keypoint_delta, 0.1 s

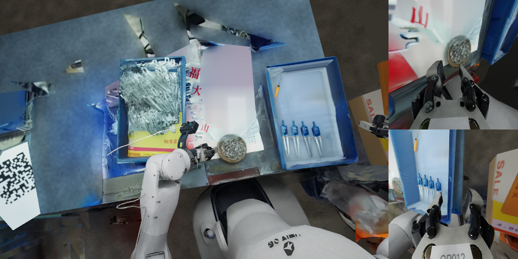R 522 774 108, -37 82 43, 93 34 16, 51. L -3 828 20, 57 79 23, 79 -60 7, 33. Camera 896, -9 99 12, 100 9 0

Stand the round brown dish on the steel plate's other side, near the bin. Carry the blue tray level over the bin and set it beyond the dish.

R495497504502500501493498500 L501500500496503499504498499
